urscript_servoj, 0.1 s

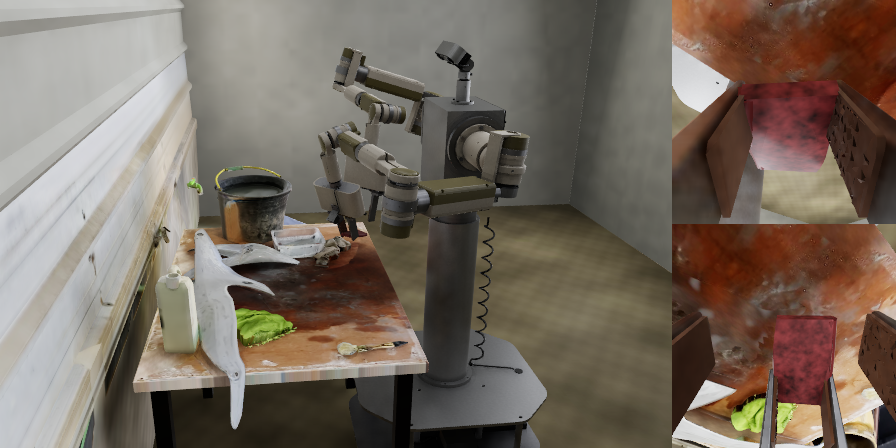R joints 18 100 -95 -82 -81 62, 309 85 242, 13 11 -99, -68 73 -1, 67. L joints -7 59 -106 -114 84 -116, 352 140 205, -25 -21 -94, 67 -75 -1, 33. Camera 565 1775 835, -10 -93 -34, -99 11 0
servoj([0.3059, 1.7377, -1.6601, -1.4318, -1.4184, 1.0816]) # right
rq_move(51) # right
servoj([-0.1160, 1.0245, -1.8443, -1.9844, 1.4584, -2.0181]) # left
rq_move(154) # left

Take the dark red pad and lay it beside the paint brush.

rq_move(50) # right
servoj([-0.0640, 0.9804, -1.8287, -1.9612, 1.4828, -1.8897]) # left
rq_move(255) # left
